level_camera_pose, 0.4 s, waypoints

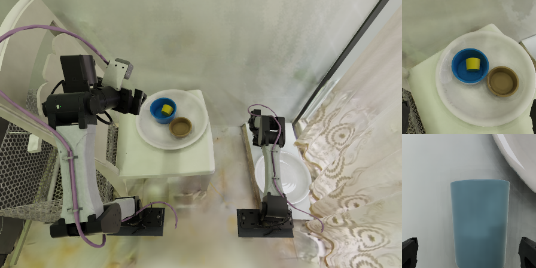R 407 1146 609, 53 85 2, -37 26 -89, 75. L -200 509 425, 27 65 71, 93 0 -36, 90. Camera 1257, 2 87 49, 100 -2 0
R602787402553585502463526411075 L450627356527565571593500464090

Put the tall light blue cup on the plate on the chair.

R606796401553585500461524411076
